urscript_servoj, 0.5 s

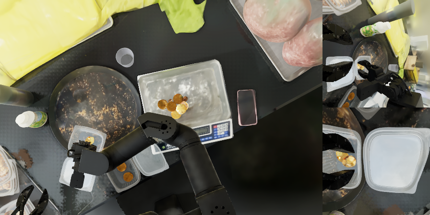R joints -73 -3 100 -98 18 43 69, 366 154 33, 15 14 -98, 56 80 20, 43. L joints 36 22 57 -154 17 56 -73, 285 331 217, 62 -53 -57, -65 -76 0, 43. Camera 319 -188 1396, 5 -2 -100, -42 -91 0
servoj([-1.2806, -0.0580, 1.7481, -1.7058, 0.3199, 0.7561, 1.2093]) # right
rq_move(151) # right
servoj([0.6243, 0.3868, 1.0031, -2.6818, 0.2928, 0.9729, -1.2674]) # left
rq_move(150) # left

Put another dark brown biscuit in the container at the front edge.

servoj([-1.3296, -0.0938, 1.7110, -1.8138, 0.3166, 0.8066, 1.2830]) # right
rq_move(149) # right
rq_move(149) # left
